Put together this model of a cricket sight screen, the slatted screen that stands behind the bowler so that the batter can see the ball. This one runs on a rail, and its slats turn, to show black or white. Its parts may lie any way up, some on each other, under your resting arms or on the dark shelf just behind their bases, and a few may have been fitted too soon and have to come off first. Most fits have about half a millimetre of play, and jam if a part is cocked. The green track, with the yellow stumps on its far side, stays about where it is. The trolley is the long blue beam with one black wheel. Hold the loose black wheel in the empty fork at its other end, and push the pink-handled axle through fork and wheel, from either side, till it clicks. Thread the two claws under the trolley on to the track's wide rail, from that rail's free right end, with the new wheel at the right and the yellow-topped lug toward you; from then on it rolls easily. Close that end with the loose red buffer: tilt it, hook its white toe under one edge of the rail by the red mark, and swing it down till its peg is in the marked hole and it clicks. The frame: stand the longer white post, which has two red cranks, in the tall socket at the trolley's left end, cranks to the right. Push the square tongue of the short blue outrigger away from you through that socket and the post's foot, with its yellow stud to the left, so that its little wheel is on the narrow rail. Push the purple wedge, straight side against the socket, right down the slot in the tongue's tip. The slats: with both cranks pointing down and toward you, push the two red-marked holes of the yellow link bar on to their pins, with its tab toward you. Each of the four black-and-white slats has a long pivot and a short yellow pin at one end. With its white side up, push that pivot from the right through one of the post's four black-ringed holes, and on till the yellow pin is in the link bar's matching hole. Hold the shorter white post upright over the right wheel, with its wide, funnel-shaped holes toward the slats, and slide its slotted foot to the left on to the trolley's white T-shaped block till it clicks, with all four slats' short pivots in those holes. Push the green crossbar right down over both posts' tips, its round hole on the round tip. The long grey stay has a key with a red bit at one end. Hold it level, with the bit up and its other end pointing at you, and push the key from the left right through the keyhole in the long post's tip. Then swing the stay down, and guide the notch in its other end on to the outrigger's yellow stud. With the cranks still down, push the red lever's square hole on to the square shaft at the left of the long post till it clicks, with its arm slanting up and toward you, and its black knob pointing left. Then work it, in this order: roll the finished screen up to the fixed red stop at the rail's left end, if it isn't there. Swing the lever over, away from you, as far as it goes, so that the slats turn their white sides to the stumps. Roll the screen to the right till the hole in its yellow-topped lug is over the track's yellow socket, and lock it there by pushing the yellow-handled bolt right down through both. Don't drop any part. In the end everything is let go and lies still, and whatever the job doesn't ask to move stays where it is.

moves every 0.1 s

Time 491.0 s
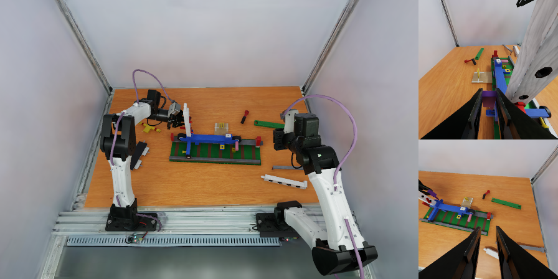C559 R566669361488565575599502515024 L480704400597525497496503400021

hold
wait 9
L498499501501499499490
L497499502
L497500502501499498490
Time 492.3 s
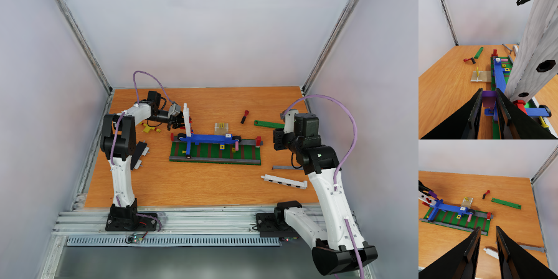C559 R566669361488565575599502515024 L480705399597525496496503400021

L498497503502499498490
L498497503502499497490
L497498502501499497490
L496497502500498497490
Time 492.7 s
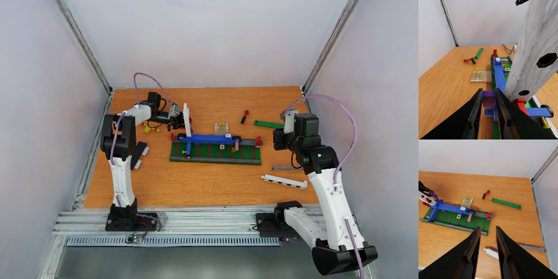C559 R566669361488565575599502515024 L480706399597523496495504400021

L496497503
L496496503
L496493504
L497492503
